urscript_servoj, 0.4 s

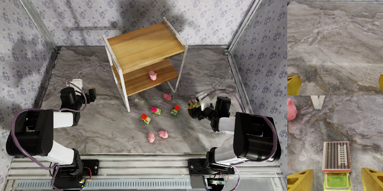R joints -11 85 15 25 -33 -28, 303 -274 19, 69 41 -60, 50 -86 -1, 53. L joints 1 88 22 40 2 -1, 380 321 69, 89 2 -45, 4 -100 2, 93. Camera -112 -4 852, 50 0 -86, -1 -100 -1
servoj([-0.1963, 1.4805, 0.2701, 0.4341, -0.5762, -0.4802]) # right
rq_move(109) # right
servoj([0.0254, 1.5408, 0.3780, 0.7000, 0.0287, -0.0100]) # left
rq_move(0) # left

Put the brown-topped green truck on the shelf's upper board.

servoj([-0.1874, 1.4990, 0.2685, 0.4668, -0.5469, -0.4650]) # right
rq_move(107) # right
